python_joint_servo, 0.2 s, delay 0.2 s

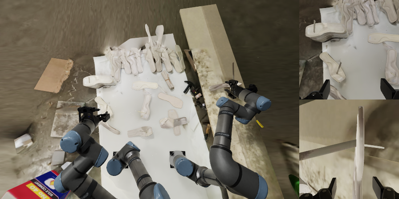R joints -120 -107 -97 -36 116 52, 594 -604 262, 61 16 -78, -75 -21 -63, 66. L joints -45 -52 -110 -86 70 41, 370 302 427, 47 0 -88, 0 -100 0, 88. Camera 286 -2 1215, 21 0 -98, 0 -100 0
right.servo_j([-2.088, -1.872, -1.695, -0.620, 2.028, 0.903])
right.gripper.move(0.066)
left.servo_j([-0.781, -0.915, -1.926, -1.507, 1.226, 0.712])
left.gripper.move(0.088)

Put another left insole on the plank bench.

right.servo_j([-1.943, -1.584, -1.864, -0.838, 1.850, 1.019])
right.gripper.move(0.088)
